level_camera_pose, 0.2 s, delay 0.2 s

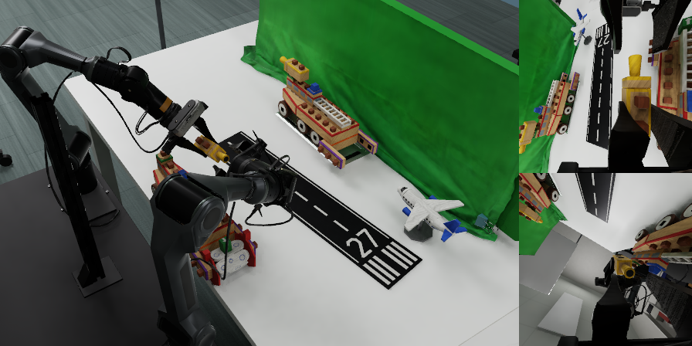R -71 796 924, -49 36 79, -62 50 -61, 52. L -122 823 1001, 69 71 -12, -62 50 -61, 31. Camera 994, 0 67 74, 100 0 0
R482699481451536579438550439052 L469706500569571488438550439031

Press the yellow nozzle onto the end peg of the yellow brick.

L472711502563577489436543437000
